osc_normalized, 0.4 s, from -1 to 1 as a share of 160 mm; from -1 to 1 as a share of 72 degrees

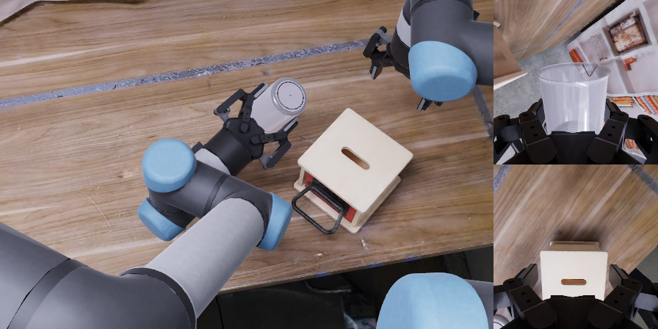R 512 -280 238, 0 0 -100, -79 -61 0, 85. L 555 -87 175, 61 -80 -3, 73 54 42, 65. Camera 14 71 1117, 42 -8 -90, -19 -98 0

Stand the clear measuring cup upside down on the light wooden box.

[0.000, 0.000, 0.000, 0.000, 0.000, 0.000, -1.00, -0.486, -0.463, 0.107, -0.211, 0.153, -0.008, 0.40]
